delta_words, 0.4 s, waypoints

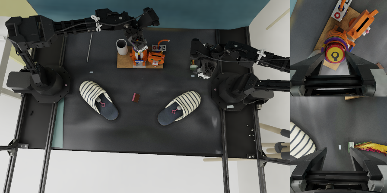R 247 813 343, -35 93 5, 16 1 99, 49. L -23 787 451, 22 97 13, 50 0 -87, 41. Camera 943, 1 97 23, 100 -1 0

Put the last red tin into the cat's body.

R left 27 up 17 away 16 tipaway 0 open 1 L left 1 up 2 tipaway 0 open 15
